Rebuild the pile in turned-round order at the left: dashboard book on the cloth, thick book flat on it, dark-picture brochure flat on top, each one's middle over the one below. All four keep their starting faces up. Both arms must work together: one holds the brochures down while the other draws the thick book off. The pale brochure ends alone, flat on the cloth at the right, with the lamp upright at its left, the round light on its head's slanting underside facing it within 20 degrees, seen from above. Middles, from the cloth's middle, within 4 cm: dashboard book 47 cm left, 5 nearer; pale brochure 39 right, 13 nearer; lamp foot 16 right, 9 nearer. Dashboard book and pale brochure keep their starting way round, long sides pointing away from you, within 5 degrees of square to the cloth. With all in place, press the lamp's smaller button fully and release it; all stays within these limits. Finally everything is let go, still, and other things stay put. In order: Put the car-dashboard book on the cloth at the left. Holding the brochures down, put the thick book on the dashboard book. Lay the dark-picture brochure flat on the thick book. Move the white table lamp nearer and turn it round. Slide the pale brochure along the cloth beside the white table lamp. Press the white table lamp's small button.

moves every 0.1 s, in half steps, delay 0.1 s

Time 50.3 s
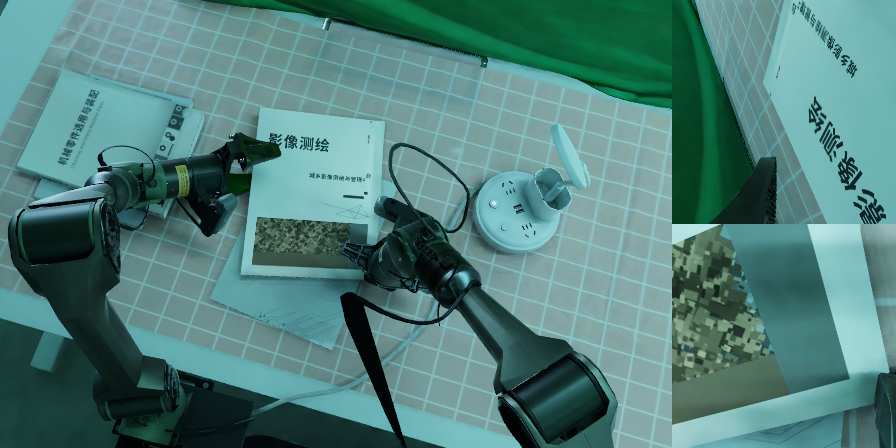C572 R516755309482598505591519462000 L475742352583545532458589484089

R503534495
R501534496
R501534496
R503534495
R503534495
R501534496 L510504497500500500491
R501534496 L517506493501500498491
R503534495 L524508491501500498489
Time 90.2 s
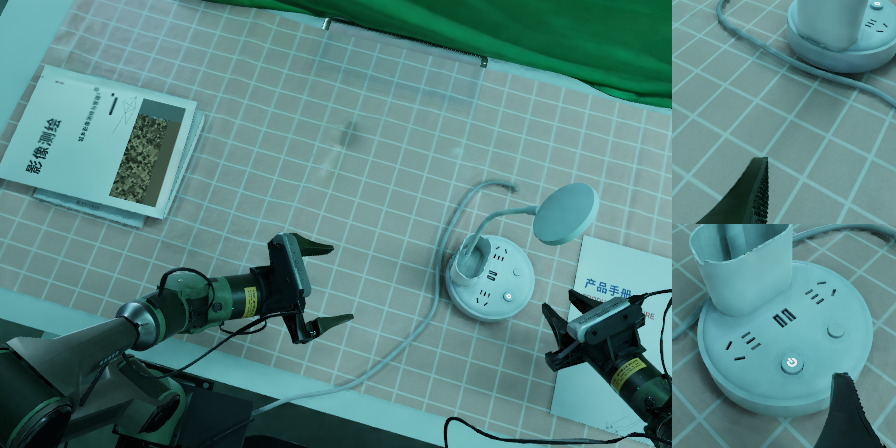C572 R581735295464557574590500543038 L502730302584550523526500403095

hold
hold
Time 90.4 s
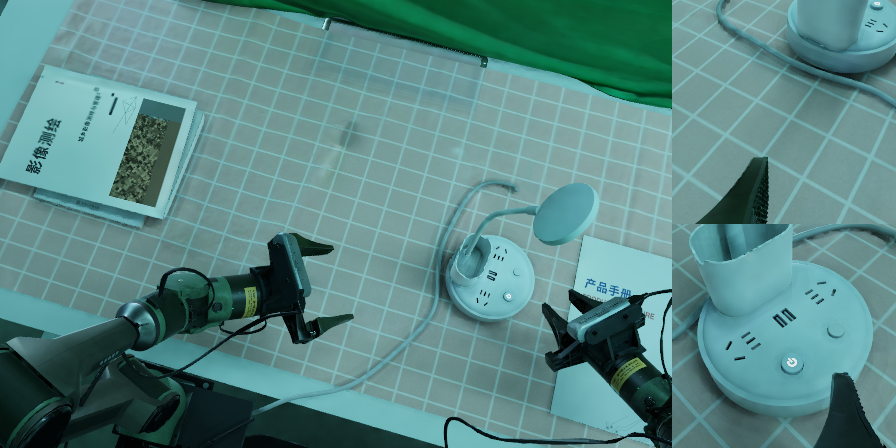C572 R581735295464557574590500543038 L502730302584550523526500403095

done
